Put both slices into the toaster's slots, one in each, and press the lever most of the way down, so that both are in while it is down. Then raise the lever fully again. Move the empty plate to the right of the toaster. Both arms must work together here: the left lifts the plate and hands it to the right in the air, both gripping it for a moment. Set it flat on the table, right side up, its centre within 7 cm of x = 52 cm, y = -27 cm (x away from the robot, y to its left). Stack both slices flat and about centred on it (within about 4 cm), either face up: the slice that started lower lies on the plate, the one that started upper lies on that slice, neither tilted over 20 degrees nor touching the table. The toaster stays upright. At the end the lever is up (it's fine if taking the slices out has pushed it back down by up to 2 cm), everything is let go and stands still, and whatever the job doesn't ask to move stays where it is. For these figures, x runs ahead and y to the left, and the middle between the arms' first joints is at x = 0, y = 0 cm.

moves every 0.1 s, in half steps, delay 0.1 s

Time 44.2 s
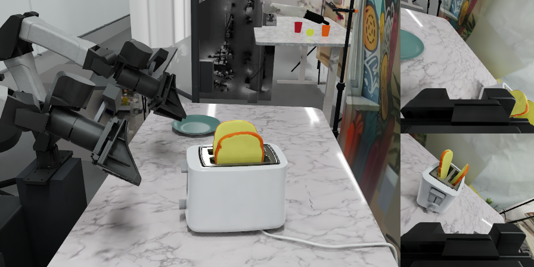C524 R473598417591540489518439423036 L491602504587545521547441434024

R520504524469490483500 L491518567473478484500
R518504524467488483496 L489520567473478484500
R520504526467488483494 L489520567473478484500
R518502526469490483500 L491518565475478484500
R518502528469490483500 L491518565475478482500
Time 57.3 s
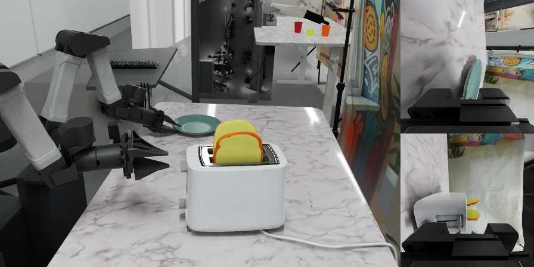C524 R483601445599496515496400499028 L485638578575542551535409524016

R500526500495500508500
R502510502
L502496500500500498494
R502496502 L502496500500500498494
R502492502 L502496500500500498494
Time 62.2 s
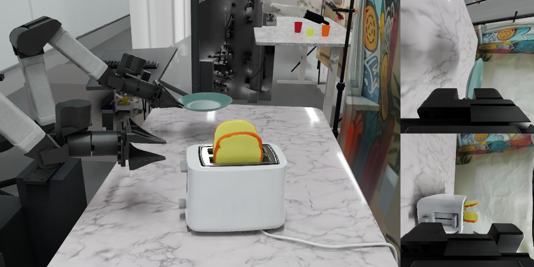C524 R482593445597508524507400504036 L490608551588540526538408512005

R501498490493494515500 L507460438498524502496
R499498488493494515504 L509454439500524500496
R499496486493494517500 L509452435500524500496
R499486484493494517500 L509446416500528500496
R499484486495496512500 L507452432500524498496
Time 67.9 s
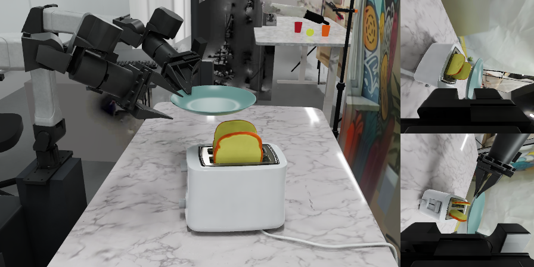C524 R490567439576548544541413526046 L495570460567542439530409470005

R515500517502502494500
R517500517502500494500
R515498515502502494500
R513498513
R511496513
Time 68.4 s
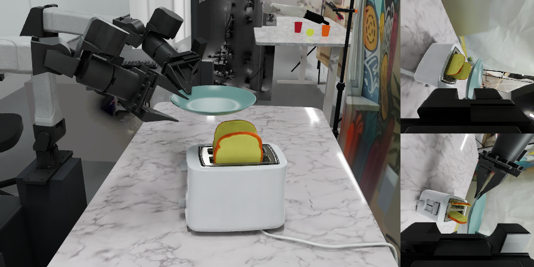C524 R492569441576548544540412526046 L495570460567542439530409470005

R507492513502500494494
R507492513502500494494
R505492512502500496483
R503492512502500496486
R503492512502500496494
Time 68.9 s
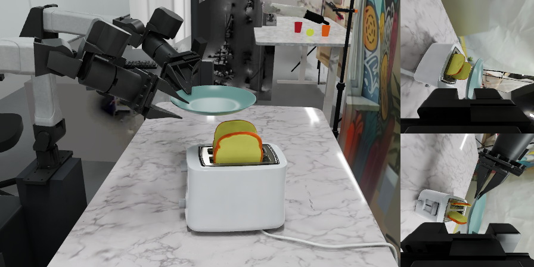C524 R493569441576548544540412526024 L495570460567542439530409470005

R501494510502500496507
R501494508
R502496504
hold
hold
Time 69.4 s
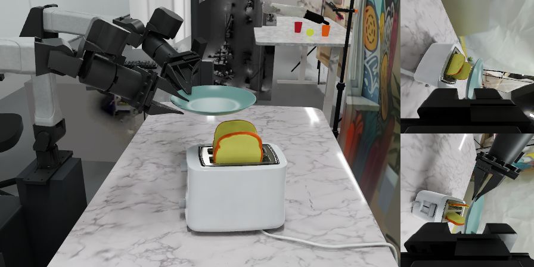C524 R493568442577546545538411526025 L495570460567542439530409470005

R500504500500502502484
R500506500500502502484
R500504500
hold
hold
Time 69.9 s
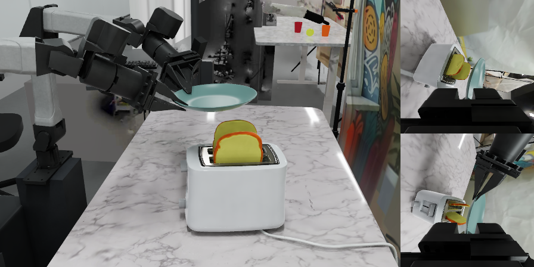C524 R494568442577546544538411525009 L496570460567542439529409470004

hold
hold
R498502500500498500491
R500502500500498500491
R500500500
hold
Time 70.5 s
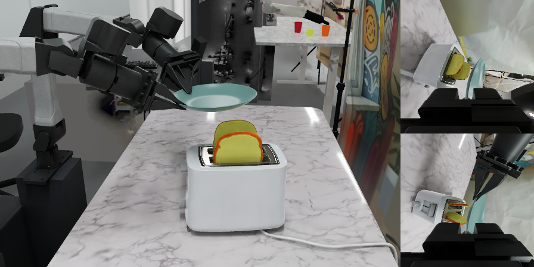C524 R493568442577546544539411525004 L496570460567542438529409470004

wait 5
L500502500500500502514
L500502500500500502506
L500502500500500502505
L500502500502500502493
R500496498
R500496498
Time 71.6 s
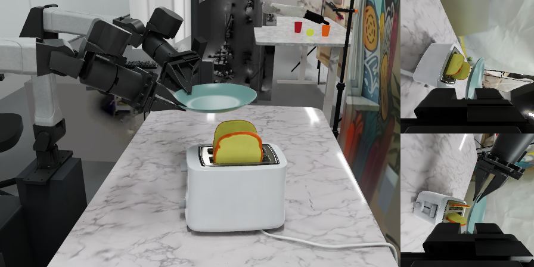C524 R493569443576547544539412525003 L495570460567541438529409470008

R500496498 L500506500
R500496498 L500506500
R500494498 L500504500502500502513
R500492498 L500504500500500500513
R502490498 L485492517500500500512
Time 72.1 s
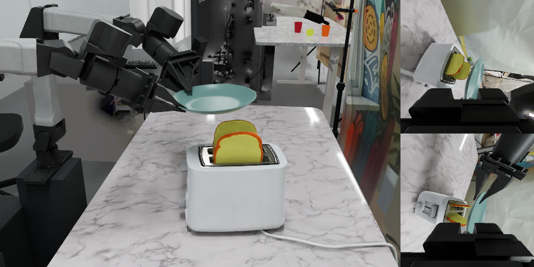C524 R493570443576547544540412526003 L496570460567542438529409470019

R502488498 L467486533
R499492484502504496497 L450482554504496500507
R499494468502506494497 L434478573508494499500
R497496466502506494497 L437484565508494499500
R495492439505510492497 L439506565510494503500
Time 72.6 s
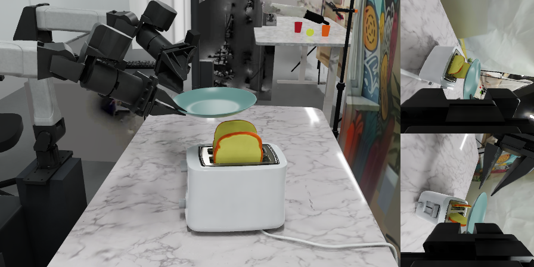C524 R493573441576548543541412526003 L491565467569542441529409470030

R492482423507512487497 L444530568509494507500
R491478413509514485497 L444546578511492509500
R491480413509512483497 L443546582513490507500
R494482421509510483497 L441538580516490503500
R494490429509508485497 L440534577516490501500
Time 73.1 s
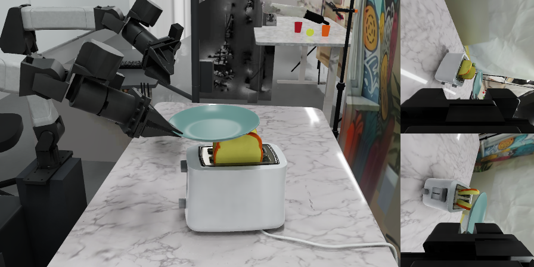C524 R492577424581547536543411519003 L483568483573546449532411466030

R498484454507504487497 L452528554512494501500
R498492456505504486497 L453534554512494503500
R498496452505504484497 L451538558512492503500
R495506437505506486497 L446542574514488503500
R498498450505506488497 L453534554512490503500
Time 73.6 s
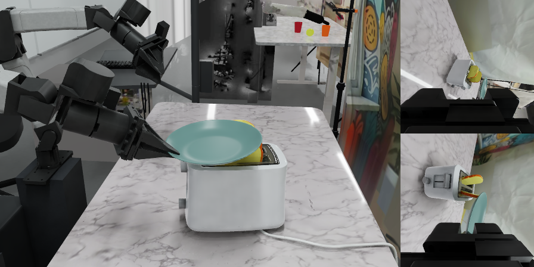C524 R491582412584544531542410513003 L476571497577549459534414462030

R500502454503506486497 L459528541510496501500
R501508458503504486497 L463528535510498503500
R500520450503504486497 L461534541508496503500
R499532442503506490497 L468528529506496502500
R502538444501506490497 L473522510
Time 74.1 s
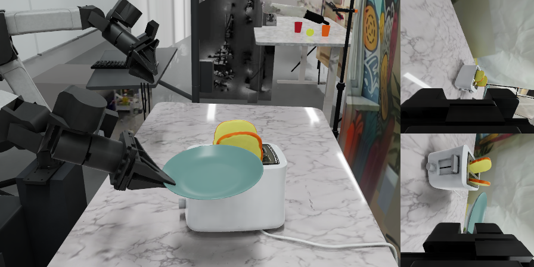C524 R490591400587543526542410508003 L471575507580551468537417459030

R506544450501506490497 L482514497
R510530471499502492497 L484512497
R508538471498500494497 L486514497
R509540467499500492497 L488510497
R506552456496502494497 L494506500
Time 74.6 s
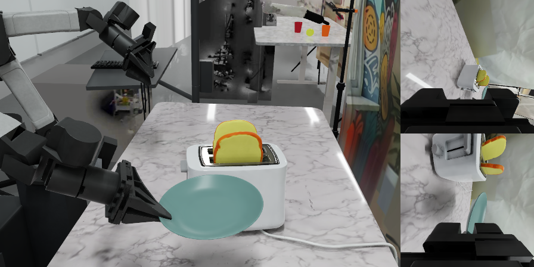C524 R489601391588542521542409505003 L469576508580551468537417458030

R505544464
R503546466496502496497
R505544466496500494497
R505554458494502496497
R505540468
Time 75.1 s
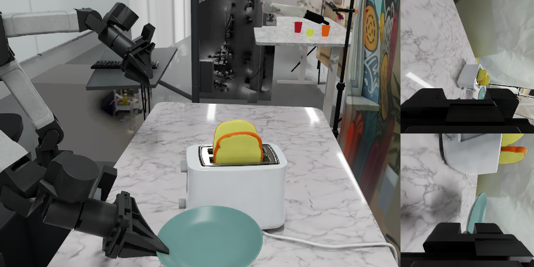C524 R488614383588543518543410505003 L468577508579552468537417458030

R504540476494500498497
R506532480492500495497
R506536478492500495497
R502538478494502500497
R502530480
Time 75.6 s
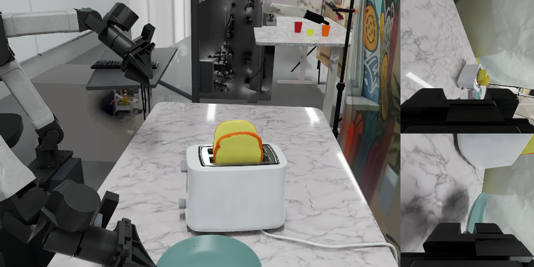C524 R487625378587546514546411506003 L468577508579552468537417458030

R503518484494500498497
R505512488494500496497
R505514490
R502516494
R502518494
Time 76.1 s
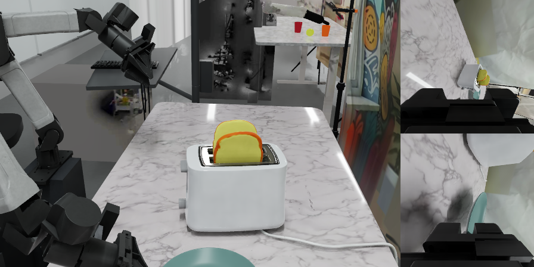C524 R487629376587547513546412508003 L468577508579552468537417458030

R502518494
R503518492
R503512492
R500506494
R502500494
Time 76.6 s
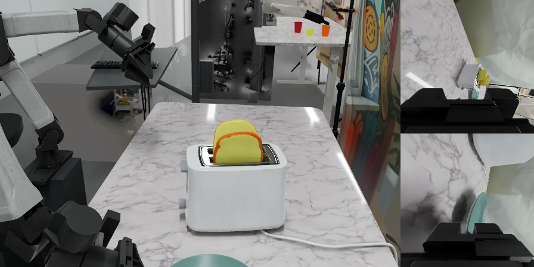C524 R487633376587547513546412508003 L468577508579552468537417458030

R502500494
R502500494
R500502494
R500502494
R500504496
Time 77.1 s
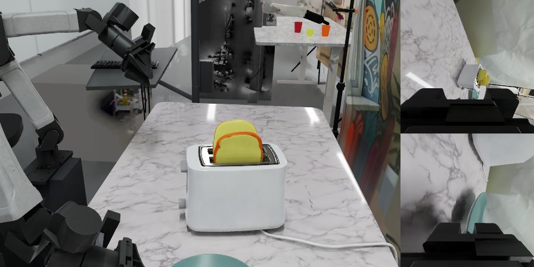C524 R488632376588546513545411509003 L468577508579552468537417458030

hold
hold
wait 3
R498508502500500504497
R496518502499500508497
R496518502501500508497
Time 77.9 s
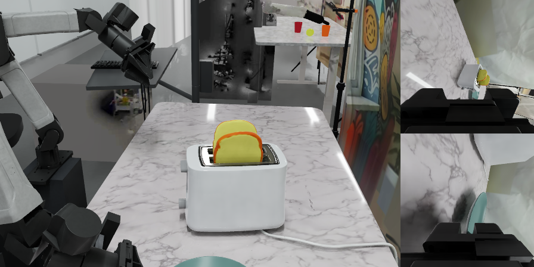C524 R487633375588546512545411509003 L468577508579552468537417458030

R494526502501500508497
R494528502501500508497
R492530501501500510497
R494524500499500508497
R496518500500502506514
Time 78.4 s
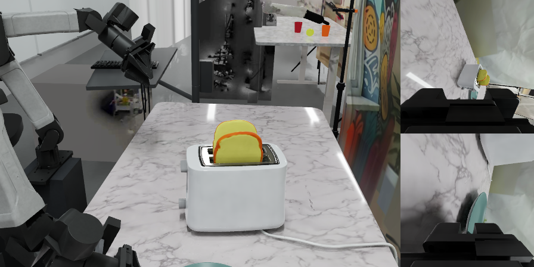C524 R487636375586549513548413509003 L468577508579552468537417458030

R496518500
R498514500500502504509
R496514500502502506493
R496514502501502508505
R496512502501502508507
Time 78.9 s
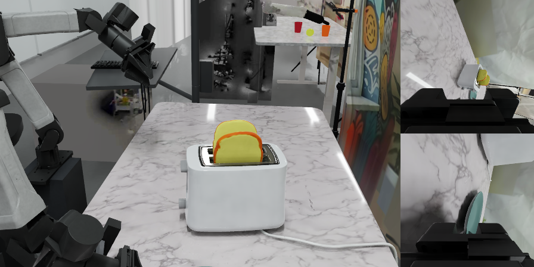C524 R487636375587548513547412510014 L468577508579552468537417458030

R496514502501502508500
R496514502501502508500
R496514502501502508500
R496514502501502508500
R496514502501502508500
R496512500501502508500
R496512500502502506500
R494512500502502506500
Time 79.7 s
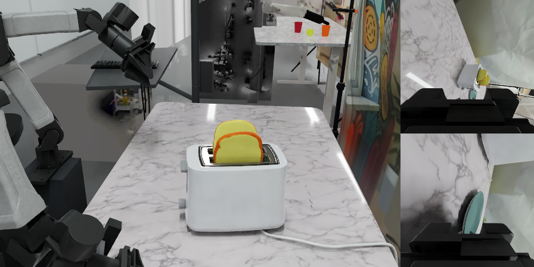C524 R488636375587548512548413510019 L469577508579552468537417458030

R494512500502502506500
R494510502
R496506502
hold
hold
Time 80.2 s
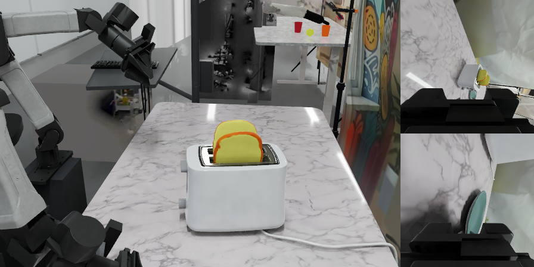C524 R487638375585551511550414509019 L469577508579552468537417458030

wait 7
R490490499
R476482496
R456470494
R440466493
R447460514514504501505
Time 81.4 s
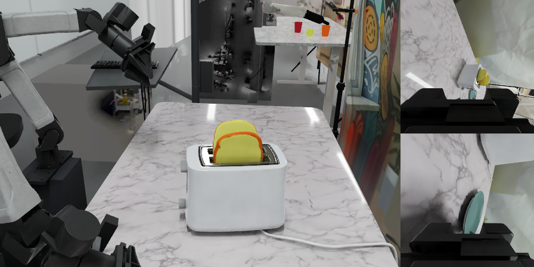C524 R484634375586550511549413509019 L469577508579552468537417458030

R459460537526510504505
R478450574540516505505
R490446602548522506500
R495450610552526508500
R500450598553532510500
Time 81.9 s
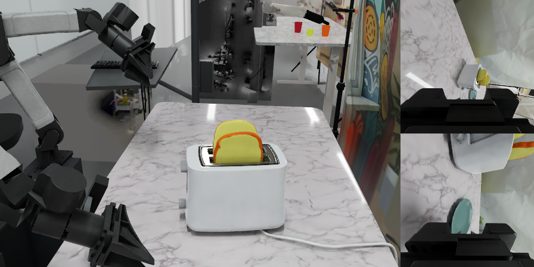C524 R481619388588545515546411493024 L469577508579552468537417458030

R505448585553538510500
R508446577551542510500
R506450577551542510506
R506454575551542510506
R505462565548540508500
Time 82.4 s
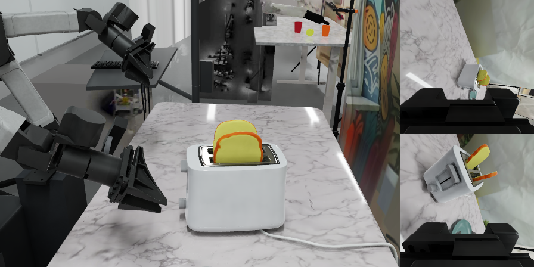C524 R485605411590541516544419461029 L469577508579552468537417458030

R507470557544538508500
R507486541535534511500
R511496543533530513500
R512498549533530511500
R514498547529526508500
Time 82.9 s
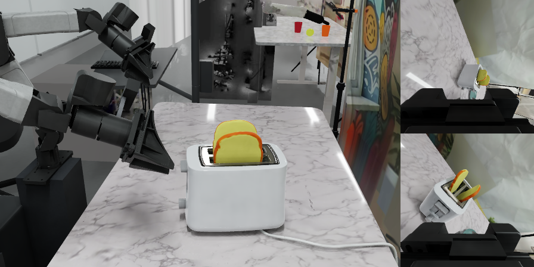C524 R487594425592538511535433435031 L469577508579552468537417458030

R518494554530526506500
R522492556532526507500
R524492556530524506500
R525492560530524506500
R527496560530524506500
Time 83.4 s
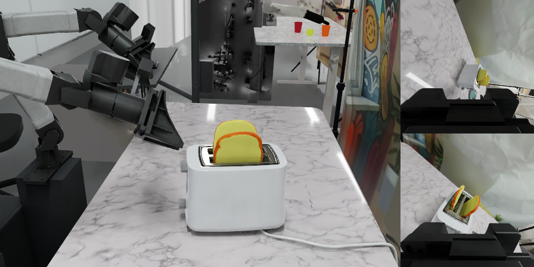C524 R492588439593536508527448419031 L469577508579552468537417458030

R529498561530524506500
R532506555528524506500
R529512544524522506500
R528516532520520506500
R522518524516516505500
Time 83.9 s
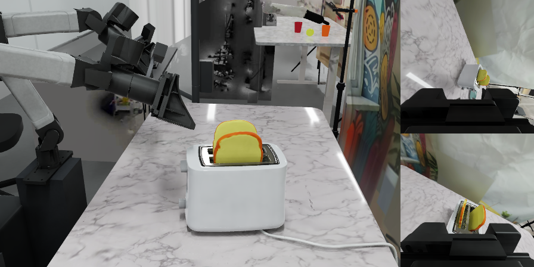C524 R498584452594535504517464408031 L469577508579552468537417458030

R518518520514514505500
R515518513510510505500
R515520509506508504500
R518524505502506504500
R520526504502504504500
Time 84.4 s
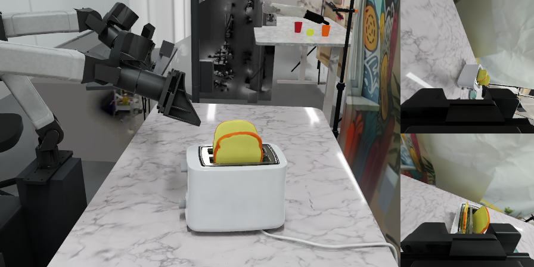C524 R501583456594535501511472405031 L469577508579552468537417458030

R522528502502504504500
R524526500502504504500
R522522500
R516520501
R512520499
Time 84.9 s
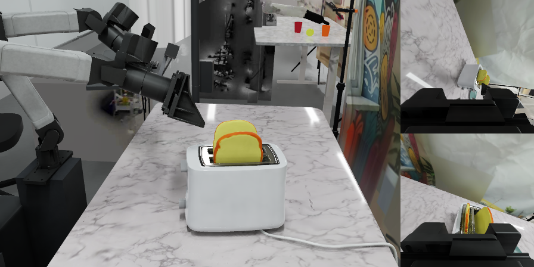C524 R503585457594535500510474404031 L469577508579552468537417458030

R510518497
R510520497
R510520497
R508518497
R506512494
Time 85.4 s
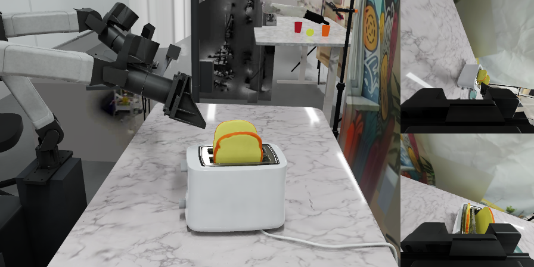C524 R504586458593536500510474404031 L469577508579552468537417458030

R504504494
R502496496
R502496498
hold
hold
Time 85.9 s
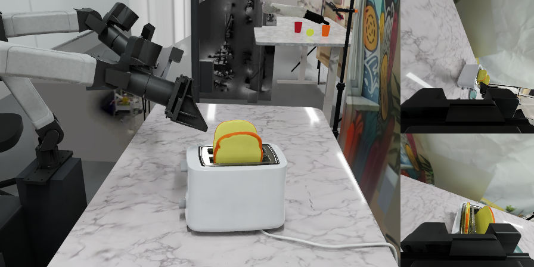C524 R505587457593536499510473404031 L469577508579552468537417458030

hold
R502502500504498500500
R506504496508498503500
R518508495510498503500
R531512494510498503500
R542518499508498501500
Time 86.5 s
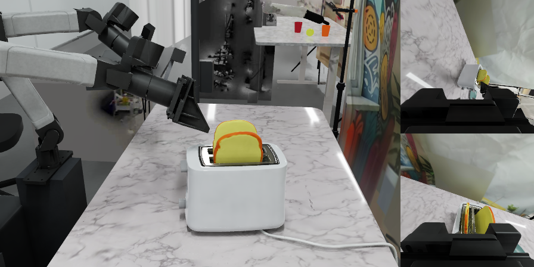C524 R506587456593537501510477403031 L469577508579552468537417458030

R548524506
R539522509
R531512513
R519500510
R513492507
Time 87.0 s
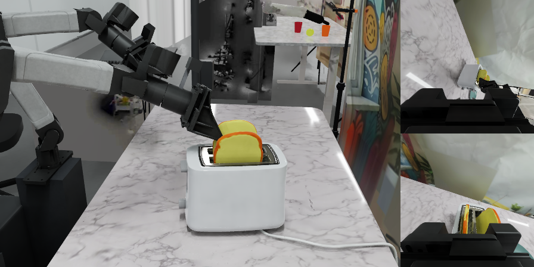C524 R513592456592539502511479403031 L469577508579552468537417458030

R510490505502498496486
R506494504500500496486
R506496502
R506498502
R506498502
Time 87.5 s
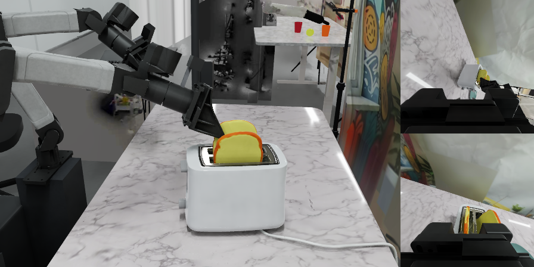C524 R514591456592539503511479403018 L469577508579552468537417458030

R506498502
R504496502
R502494502500500498492
R502494500500500498492
R500492500500500498490
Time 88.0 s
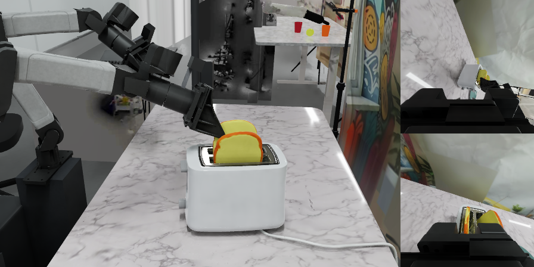C524 R515592456592538503511480403010 L469577508579552468537417458030

R500490502500500500491
R497460508500500500492
R497432514
R491414515
R485414513
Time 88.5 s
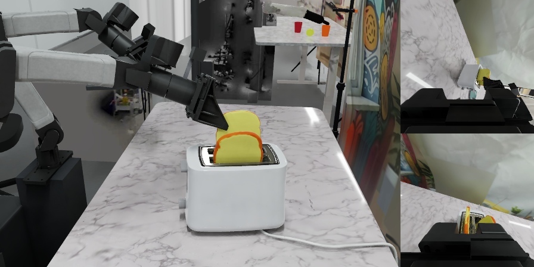C524 R517583457594535502510481402009 L469577508579552468537417458030

R479442512495500510492
R477474512493498513492
R475514508490498519492
R478538502490500519492
R482544501491500517492
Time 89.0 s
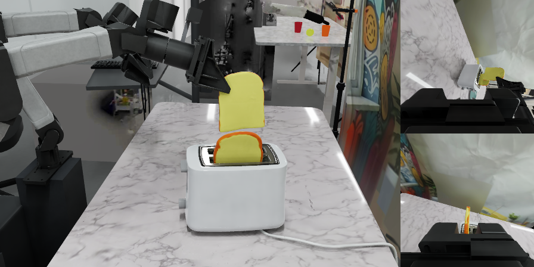C524 R517566459595531503509482402009 L469577508579552468537417458030

R484536503493500513492
R486528503495500512492
R486524505495500510492
R490518505497500508492
R494512504
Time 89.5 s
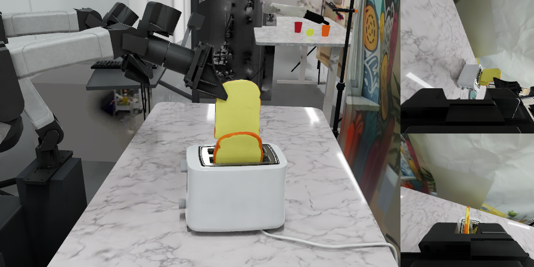C524 R515570459593536502510480403009 L469577508579552468537417458030

R496506502
hold
hold
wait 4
R497484486508502497492
R492470471516506495492
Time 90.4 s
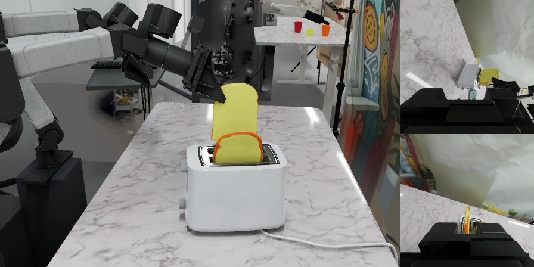C524 R515571460592538502511480403009 L469577508579552468537417458030

R486448451531510492492
R477414434543514485492
R476384418554516478492
R477372416558518475492
R478384424560516475492
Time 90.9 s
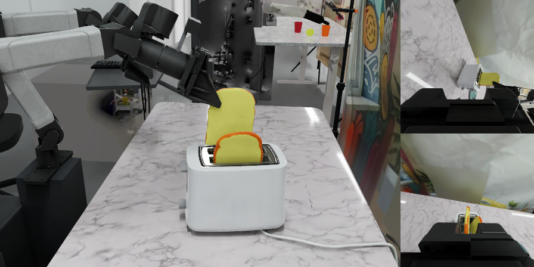C524 R512569450592539500502495400009 L469577508579552468537417458030

R479408432558514479492
R479438436556512482492
R481454436555512484492
R483464432555512484492
R483462432558512483492
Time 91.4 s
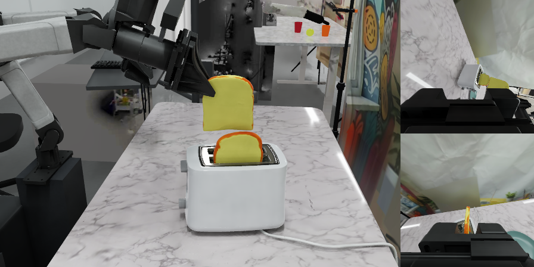C524 R508560434595532497488527404008 L469577508579552468537417458030

R484466430558512481492
R484472430556512480492
R485482433556512480492
R489490435554512480492
R491482459542506479492
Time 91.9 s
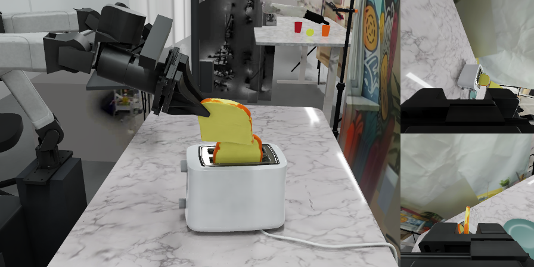C524 R505565417595532493476554420008 L469577508579552468537417458030

R493488461538506479492
R493490459538506479492
R491488459534504479492
R492494447534508481492
R492498447536508479492
